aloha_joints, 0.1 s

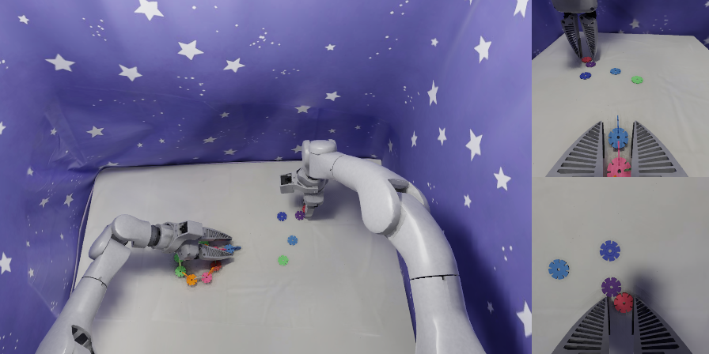R joints 49 0 -152 -56 75 -24 46, 572 -104 27, -1 -1 -100, 100 -1 -1, 35. L joints 33 58 35 -84 -22 -2 -67, 447 153 44, 6 -76 -64, -100 -8 0, 43. Camera 20 60 1281, 47 -3 -88, -5 -100 0
[0.575, 1.014, 0.609, -1.472, -0.384, -0.026, -1.165, 0.36, 0.848, 0.005, -2.658, -0.980, 1.302, -0.414, 0.798, 0.29]

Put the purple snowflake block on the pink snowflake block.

[0.575, 1.014, 0.609, -1.472, -0.384, -0.026, -1.165, 0.36, 0.902, 0.003, -2.687, -1.065, 1.192, -0.255, 0.800, 0.29]
